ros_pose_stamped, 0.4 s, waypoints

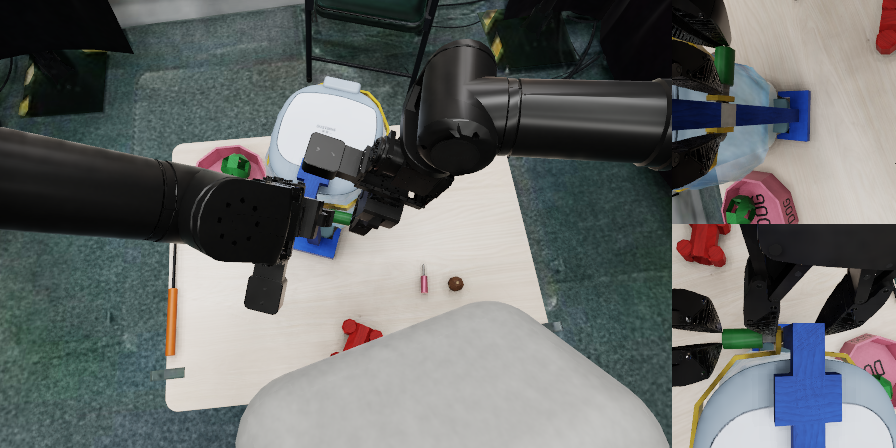R 389 -24 213, 9 23 -97, 94 -34 0, 9. L 409 58 224, 35 -13 -93, 34 94 -1, 40. Camera 153 33 914, 31 -3 -95, -9 -100 0
right_pose: {position: {x: 0.3887, y: -0.0242, z: 0.2127}, orientation: {x: -0.813, y: -0.569, z: -0.102, w: 0.070}}
right_gripper: {position: 0.0090}
left_pose: {position: {x: 0.4091, y: 0.0576, z: 0.2239}, orientation: {x: 0.169, y: 0.967, z: -0.036, w: 0.188}}
left_gripper: {position: 0.0399}

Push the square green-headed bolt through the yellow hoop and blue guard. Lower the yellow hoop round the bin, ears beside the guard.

right_pose: {position: {x: 0.3906, y: -0.0214, z: 0.2126}, orientation: {x: -0.813, y: -0.570, z: -0.103, w: 0.068}}
right_gripper: {position: 0.0077}
left_pose: {position: {x: 0.4094, y: 0.0575, z: 0.2240}, orientation: {x: 0.170, y: 0.967, z: -0.036, w: 0.188}}
left_gripper: {position: 0.0382}
